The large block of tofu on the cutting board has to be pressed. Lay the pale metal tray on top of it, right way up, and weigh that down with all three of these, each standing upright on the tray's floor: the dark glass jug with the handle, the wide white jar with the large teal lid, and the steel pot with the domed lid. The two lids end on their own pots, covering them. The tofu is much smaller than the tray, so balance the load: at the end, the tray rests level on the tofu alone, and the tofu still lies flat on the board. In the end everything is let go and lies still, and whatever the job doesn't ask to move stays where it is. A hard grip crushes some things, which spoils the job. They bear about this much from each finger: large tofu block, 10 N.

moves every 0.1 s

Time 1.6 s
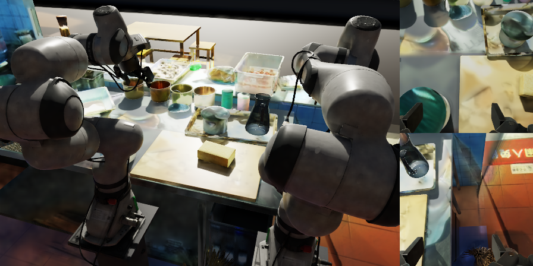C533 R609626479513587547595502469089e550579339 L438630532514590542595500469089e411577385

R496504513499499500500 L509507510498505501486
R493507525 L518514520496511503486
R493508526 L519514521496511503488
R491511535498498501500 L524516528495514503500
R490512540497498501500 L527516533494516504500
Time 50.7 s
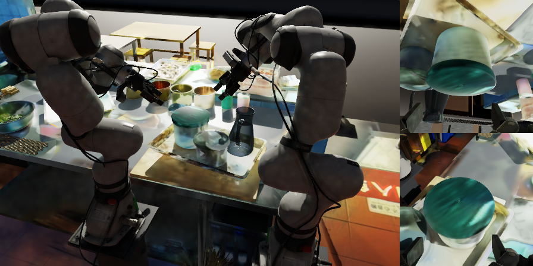C533 R516652554430570487481500598089e573566449 L460651542574565513482500598090e412552427

L500498503
L500499502
hold
hold
hold
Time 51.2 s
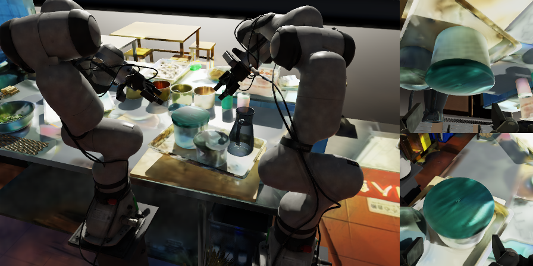C533 R515652554430571487481500598089e573566449 L460650543574566513482500598090e413552427

hold
hold
hold
hold
hold
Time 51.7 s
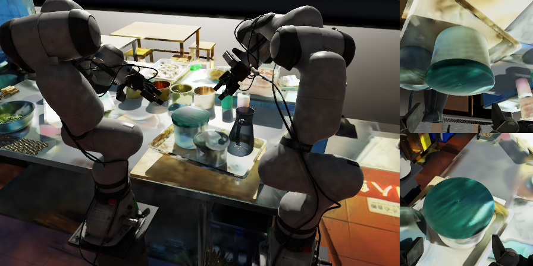C533 R515652554430571487481500598089e573566449 L460650543574566513482500598090e413552427

hold
hold
hold
hold
hold
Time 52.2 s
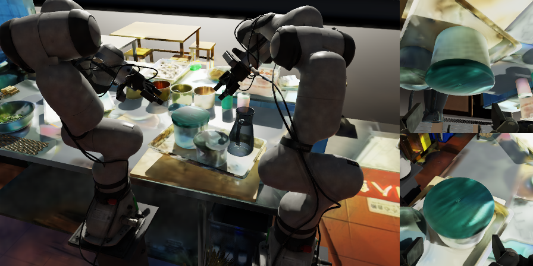C533 R515652554430571487481500598089e573566449 L460650543574566513482500598090e413552427

done
